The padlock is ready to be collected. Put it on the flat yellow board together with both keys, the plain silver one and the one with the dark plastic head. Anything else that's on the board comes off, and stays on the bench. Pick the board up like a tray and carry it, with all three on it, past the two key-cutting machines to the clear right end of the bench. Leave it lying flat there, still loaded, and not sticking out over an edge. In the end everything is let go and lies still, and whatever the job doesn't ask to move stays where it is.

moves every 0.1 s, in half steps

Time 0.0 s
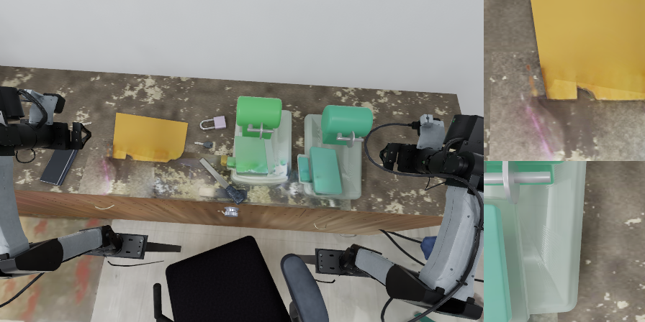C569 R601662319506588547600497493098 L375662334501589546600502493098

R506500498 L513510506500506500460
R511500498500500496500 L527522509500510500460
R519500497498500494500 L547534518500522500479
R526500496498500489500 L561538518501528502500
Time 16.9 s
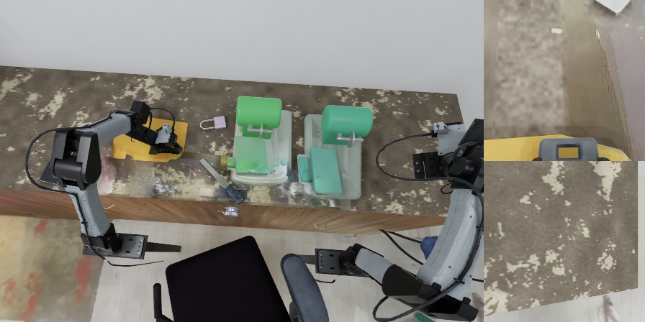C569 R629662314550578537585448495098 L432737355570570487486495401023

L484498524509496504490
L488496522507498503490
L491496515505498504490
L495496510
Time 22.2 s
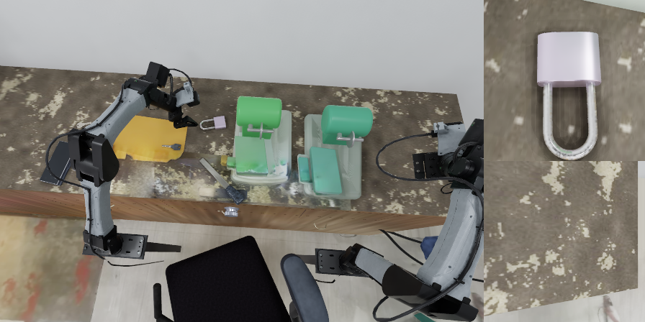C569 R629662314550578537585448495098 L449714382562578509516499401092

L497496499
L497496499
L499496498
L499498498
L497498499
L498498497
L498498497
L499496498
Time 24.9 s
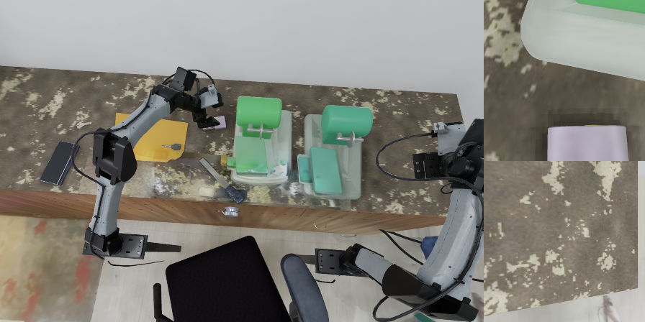C569 R629662314550578537585448495098 L469721387562577516517506402092

L499602491484498512500
L500586493488498510500
L500578493489500509500
L502576492488500508500
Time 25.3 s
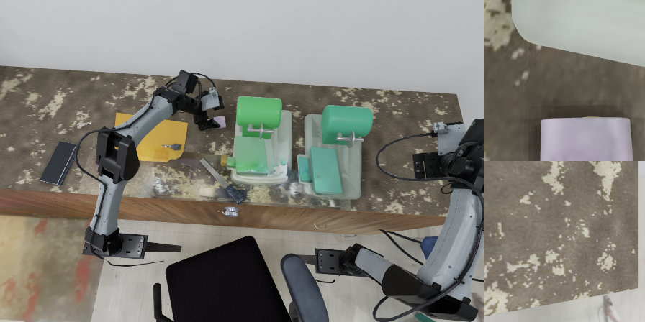C569 R629662314550578537585448495098 L469725386561578514518504402092

L502578492486500509500
L502582492486500509500
L503578493489500509500
L501566494491500508500
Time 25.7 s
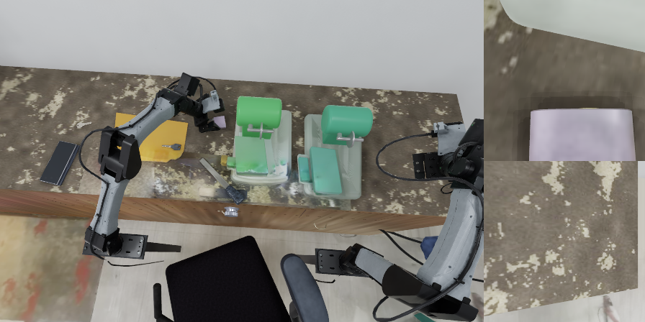C569 R629662314550578537585448495098 L468730386559580512518502402092

L502556496493500507500
L502552496493500504500
L502550496493500504500
L504552495492500505500
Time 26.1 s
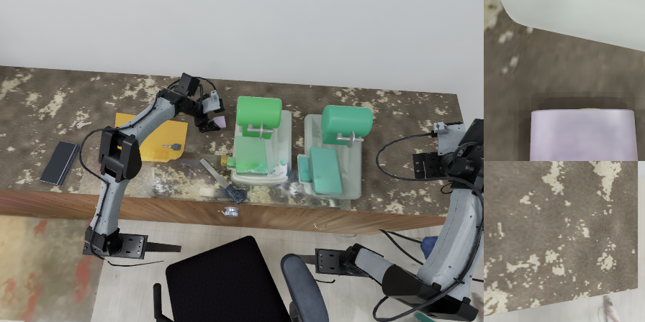C569 R629662314550578537585448495098 L469731386559580512518502402092

L503552493492500505500
L502544496494500506500
L502522499
L502502503
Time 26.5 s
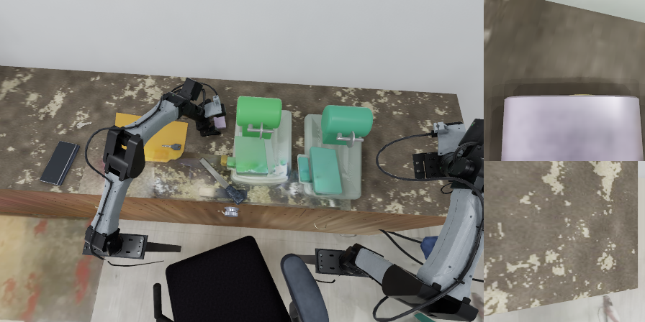C569 R629662314550578537585448495098 L469738385557582509518499402092

L503494505
L500494504
L501496502
hold
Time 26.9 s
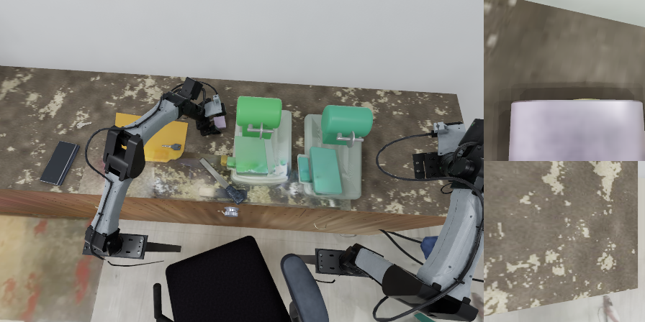C569 R629662314550578537585448495098 L469737385557582510518499402092

hold
L500498500500500500460
L500498500500500500460
L500498500500500500460
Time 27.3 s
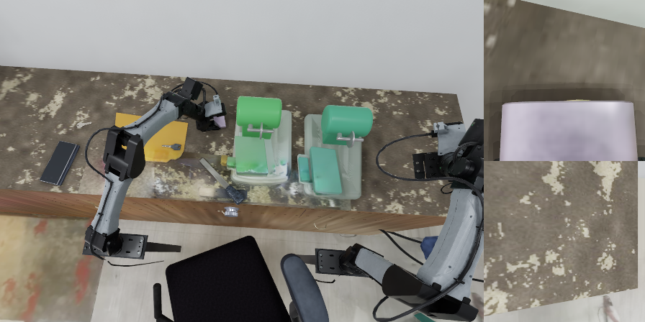C569 R629662314550578537585448495098 L469737385557582510518499402054

L500498500500500500460
L500498500500500500460
L501498502500500500460
L499498503
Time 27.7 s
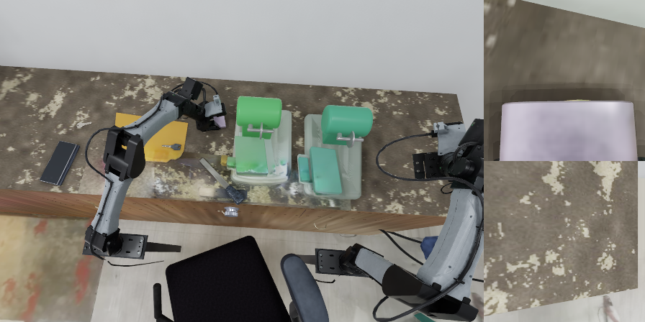C569 R629662314550578537585448495098 L469737385557582510518499402054

L501498502
L500500500
L500500500
hold
L500486500501500497490
L498472501502500496490
L497452502504500495490
L496432500506500494490
L476412499506502494490
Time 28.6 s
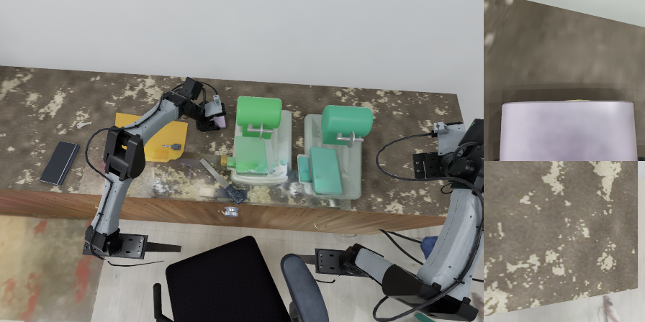C569 R629662314550578537585448495098 L468737384556582508518498402054

L456394497506502494490
L440392498508504495490
L421392505514502491490
L409406503512504490490
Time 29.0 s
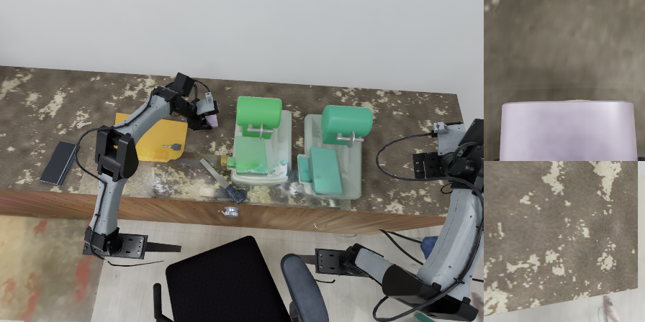C569 R629662314550578537585448495098 L459731383554584507519496402054

L406424491508506490490
L412438485508508490490
L418444479508510490490
L419442478510510489490
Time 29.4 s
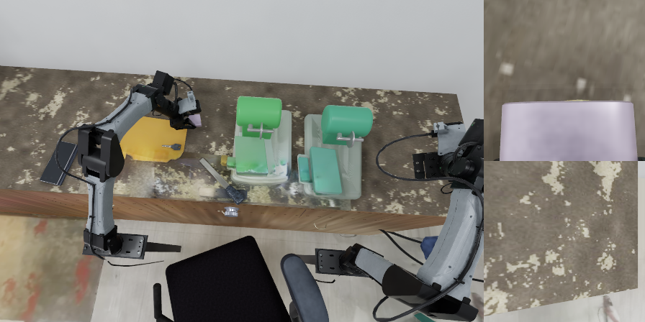C569 R629662314550578537585448495098 L443730382552585506519495402054

L419438480511510488490
L417438482512510485490
L417440482512510485490
L421442479511510488490
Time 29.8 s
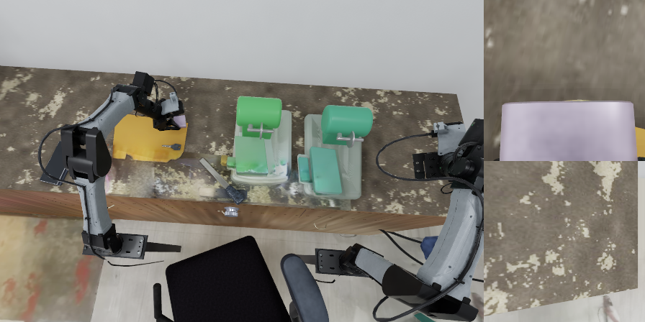C569 R629662314550578537585448495098 L428729380553585505518494402054

L422444478511510488490
L422448478513510487490
L422450478513510487490
L426464481513510487490
